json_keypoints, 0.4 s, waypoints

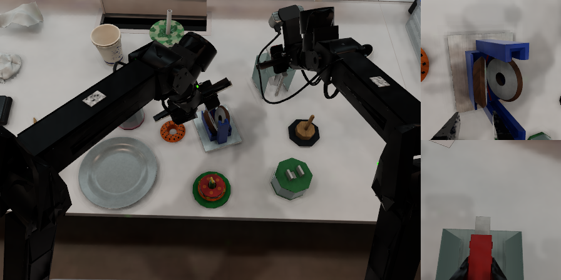R 564 -176 127, 65 25 -71, 36 -93 0, 16. L 411 7 112, 27 -25 -93, 31 -89 33, 27. Camera 8 -6 737, 47 -1 -88, 1 -100 2
{"right": {"points": [485.3, -206.2, 213.0, 557.2, -159.3, 127.2, 570.2, -193.4, 127.2]}, "left": {"points": [379.0, 37.4, 223.5, 418.1, -13.4, 119.4, 403.5, 28.2, 104.1]}}

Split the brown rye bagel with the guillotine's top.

{"right": {"points": [485.8, -206.1, 205.5, 559.7, -166.4, 119.0, 567.2, -186.2, 118.9]}, "left": {"points": [378.9, 37.4, 223.4, 417.9, -13.0, 119.2, 403.6, 27.9, 104.1]}}
